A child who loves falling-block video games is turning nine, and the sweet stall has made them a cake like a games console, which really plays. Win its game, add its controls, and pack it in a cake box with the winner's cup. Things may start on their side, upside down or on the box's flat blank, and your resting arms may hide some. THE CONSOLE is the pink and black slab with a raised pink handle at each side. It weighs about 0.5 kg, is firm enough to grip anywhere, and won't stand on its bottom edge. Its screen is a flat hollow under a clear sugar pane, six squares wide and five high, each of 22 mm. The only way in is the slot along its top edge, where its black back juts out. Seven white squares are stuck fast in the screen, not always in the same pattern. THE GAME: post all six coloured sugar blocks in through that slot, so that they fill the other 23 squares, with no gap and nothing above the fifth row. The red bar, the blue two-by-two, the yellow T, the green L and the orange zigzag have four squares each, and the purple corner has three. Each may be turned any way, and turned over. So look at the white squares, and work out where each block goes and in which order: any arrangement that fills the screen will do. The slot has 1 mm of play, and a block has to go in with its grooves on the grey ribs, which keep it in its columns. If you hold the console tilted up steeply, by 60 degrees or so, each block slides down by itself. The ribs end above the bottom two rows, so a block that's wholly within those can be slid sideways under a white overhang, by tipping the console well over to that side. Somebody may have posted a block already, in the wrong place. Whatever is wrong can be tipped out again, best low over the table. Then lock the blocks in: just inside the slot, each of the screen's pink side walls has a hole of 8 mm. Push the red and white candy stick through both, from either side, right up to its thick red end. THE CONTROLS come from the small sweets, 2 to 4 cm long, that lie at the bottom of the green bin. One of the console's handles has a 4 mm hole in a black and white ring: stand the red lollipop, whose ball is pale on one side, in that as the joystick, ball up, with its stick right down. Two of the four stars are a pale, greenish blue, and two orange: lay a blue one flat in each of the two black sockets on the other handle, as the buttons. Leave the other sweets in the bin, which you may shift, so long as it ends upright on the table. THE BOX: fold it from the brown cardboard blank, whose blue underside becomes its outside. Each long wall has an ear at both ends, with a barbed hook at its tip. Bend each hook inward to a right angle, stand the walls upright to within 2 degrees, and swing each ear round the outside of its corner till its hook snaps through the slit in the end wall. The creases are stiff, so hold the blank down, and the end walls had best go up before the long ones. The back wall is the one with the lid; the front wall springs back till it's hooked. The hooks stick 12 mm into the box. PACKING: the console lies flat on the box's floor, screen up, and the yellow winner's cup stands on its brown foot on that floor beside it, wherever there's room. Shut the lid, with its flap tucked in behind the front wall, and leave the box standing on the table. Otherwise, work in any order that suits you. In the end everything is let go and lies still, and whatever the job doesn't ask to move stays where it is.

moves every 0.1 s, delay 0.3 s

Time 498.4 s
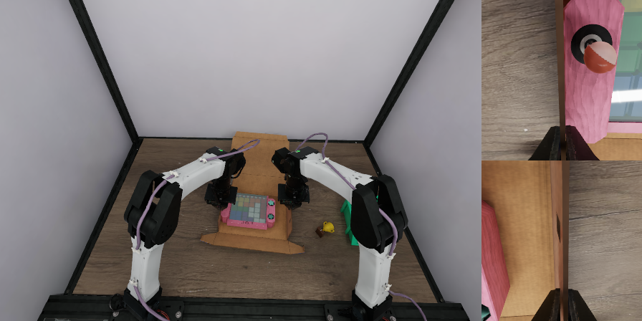C547 R546684360507600498599493488004 L483685360494600497599506488003

R494504503 L502502502502500502500
R494504503 L502502502502500502500
R494504503 L502502502502500502500
R494504503 L502502502503500502500
R494504503 L502502503503500502500
R494503503 L502502502502500502500
R494504503 L501502501502499502500
R494503503 L501502501502500503500
R494503503 L501502501502500502500
R494504503 L501502501
R495503503 L501502501
R495504503 L501502501
R494503503 L501502501
R494503503 L501502501
R494504503 L500502501
R495504503 L500502501
R495504503 L500502501
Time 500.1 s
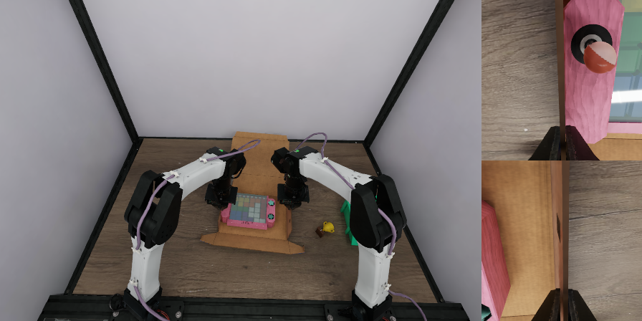C547 R546684360507600497599492488004 L483685360493600498599506488003

R495504503 L500502501
R495504503 L500502501
R495503503 L500502501
R495503503 L500502501
R495504503 L500502501
R495504503 L500502501
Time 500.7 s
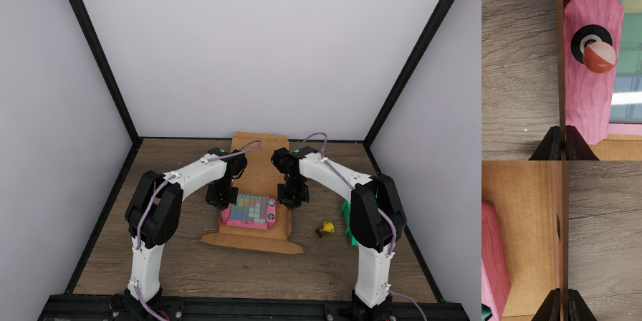C547 R546684360507600497599492488004 L483685360492600499599508488003

R493504503 L500502501500500500522
R492503503 L500502501500500500522
R492503503500499501520 L499488500500500500516
R492504503500499501520 L494474499
R493488503501499501515 L492464509500499496500
R498469505 L491457520501499491500
R496459507503495501500 L489467529502500484506
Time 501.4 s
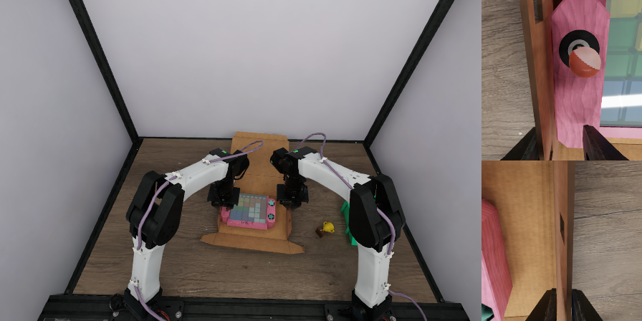C547 R544685360507600497599493489016 L485685360492600500599508488024

R494457505503490502500 L486478535502501479506
R492469502503482502500 L485488538502503477508
R492481499501476502500 L491490541504505474500
R492488498501472501495 L497491545506506473506
R490488502503470502495 L500491548508506471500
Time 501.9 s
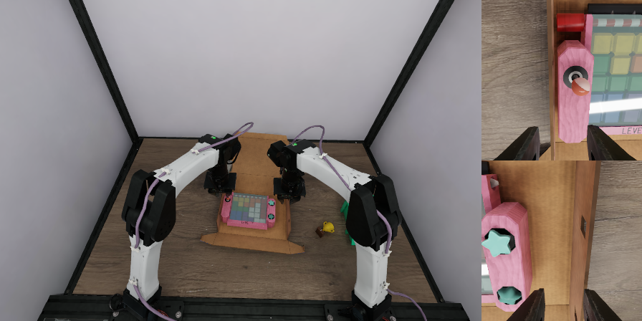C547 R541678363504600500600496493023 L484676369507600503599493492030

R488488504504469503493 L500489549509506471506
R486488506505469504500 L500487550510506470500
R485488508505469505495 L499484550511506470506
R484487509505469505500 L499483550511506469500
R483488510506468506500 L499483549511506469506
